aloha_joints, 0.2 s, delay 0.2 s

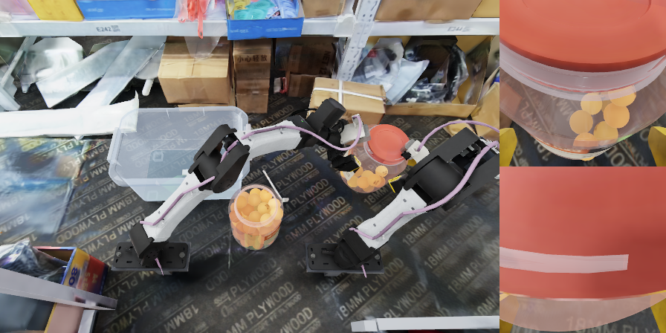R joints -58 107 68 -61 -37 -106, 242 -464 230, 45 43 -78, 70 -71 1, 93. L joints -56 145 122 -14 27 21, 303 -323 258, 2 -84 -55, -100 0 -2, 92. Camera -197 -12 1011, 50 1 -86, 1 -100 0
[-0.985, 2.531, 2.125, -0.249, 0.467, 0.360, 0.98, -1.006, 1.867, 1.194, -1.056, -0.654, -1.844, 0.99]

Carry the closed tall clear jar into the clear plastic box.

[-0.965, 2.362, 2.072, -0.359, 0.539, 0.406, 0.98, -0.841, 1.715, 1.244, -1.283, -0.782, -1.736, 1.00]
